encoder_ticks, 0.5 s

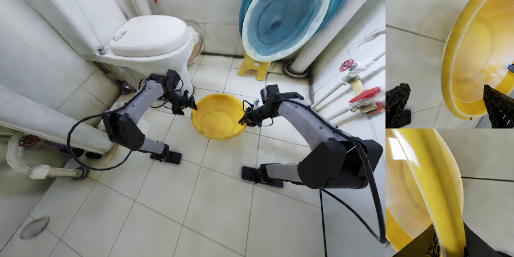R joints 13 83 62 -60 -29 26, 249 -137 129, 3 51 -86, -18 -84 -50, 17. L joints -9 82 72 -71 28 -21, 254 162 175, 6 -48 -87, 15 -86 49, 94. Camera -92 -2 709, 40 20 -89, 22 -97 -12
2197,2996,2759,1367,1714,2345,17,1945,2981,2868,1243,2367,1804,94

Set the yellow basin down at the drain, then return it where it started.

2198,3000,2786,1393,1703,2355,0,1892,2998,2787,1399,2386,1717,94
